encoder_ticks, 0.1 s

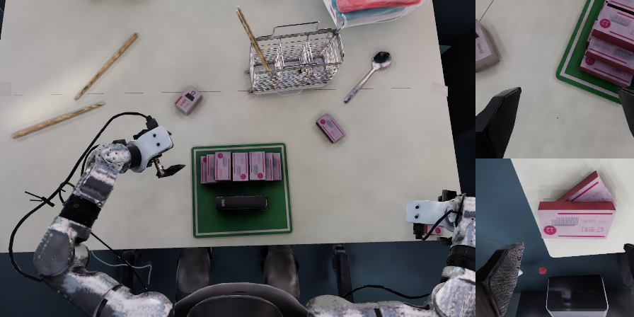R joints -26 -96 48 33 -1 -16 65, 171 -463 69, -5 -26 -97, 99 -16 0, 79. L joints -62 71 -61 9 -51 25 -49, 333 141 89, 29 -64 -71, -91 -41 0, 78. Camera 149 7 863, 21 -1 -98, -1 -100 1
1755,956,2595,2421,2035,1863,2784,79,1344,2858,1352,2153,1465,2330,1489,78

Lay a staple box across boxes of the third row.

1755,1000,2602,2455,2008,1870,2756,80,1362,2877,1351,2234,1490,2251,1412,79
